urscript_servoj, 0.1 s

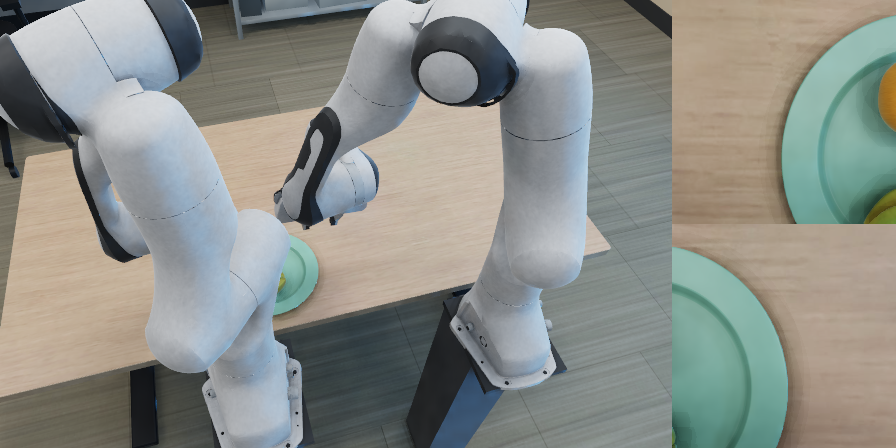R joints 61 17 -11 -151 36 169 60, 301 40 176, 0 8 -100, 0 -100 -8, 50. L joints 48 9 -29 -170 19 177 47, 302 307 173, 1 -6 -100, -1 -100 6, 50. Camera -409 204 1072, 60 -17 -78, -27 -96 1
servoj([1.0621, 0.2972, -0.1922, -2.6378, 0.6327, 2.9540, 1.0414]) # right
rq_move(91) # right
servoj([0.8393, 0.1656, -0.4981, -2.9612, 0.3253, 3.0868, 0.8149]) # left
rq_move(91) # left

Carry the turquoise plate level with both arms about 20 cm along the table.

servoj([1.0598, 0.3145, -0.1899, -2.6266, 0.6343, 2.9573, 1.0397]) # right
servoj([0.8278, 0.1815, -0.4875, -2.9525, 0.3270, 3.0896, 0.8115]) # left
rq_move(90) # left
